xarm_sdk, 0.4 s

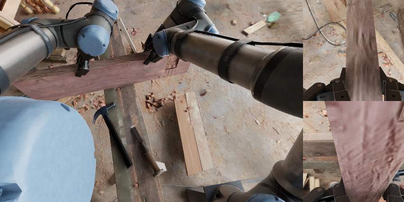R 647 -54 156, -7 57 -82, -99 -13 0, 47. L 607 245 157, -8 57 -82, 99 13 -1, 46. Camera 148 24 699, 44 -12 -89, -15 -99 6
right.set_servo_cartesian([646.7, -53.8, 155.5, -179.9, 34.9, -82.5])
right.set_gripper_position(452)
left.set_servo_cartesian([606.7, 245.0, 156.7, -179.6, -34.8, 97.2])
left.set_gripper_position(447)

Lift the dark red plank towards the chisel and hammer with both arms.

right.set_servo_cartesian([648.7, -63.7, 157.4, -180.0, 35.4, -82.5])
right.set_gripper_position(837)
left.set_servo_cartesian([606.2, 257.9, 158.8, -180.1, -30.7, 97.4])
left.set_gripper_position(834)
